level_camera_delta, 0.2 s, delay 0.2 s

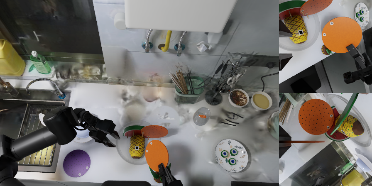R 126 1069 173, -39 8 92, -73 -63 -26, 4. L -89 1023 277, 58 77 -26, -40 -1 -91, 31. Camera 1252, 2 89 45, 100 -2 0

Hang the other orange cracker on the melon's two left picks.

R459495524499475475496 L503495503501502499501
